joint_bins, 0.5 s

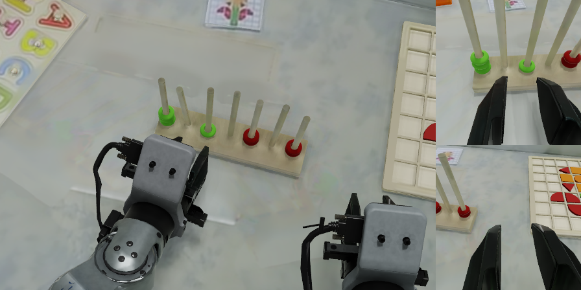R joints -15 -29 13 -33 43 43 -27, 318 -129 88, 90 12 -42, 13 -99 0, 25. L joints -21 12 -21 -10 -20 33 23, 350 66 34, 90 -12 -41, -14 -99 -1, 26. Camera 117 -24 711, 34 9 -94, 24 -97 0

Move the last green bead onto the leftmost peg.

128 128 128 128 128 128 128 76 119 126 129 148 129 118 123 80
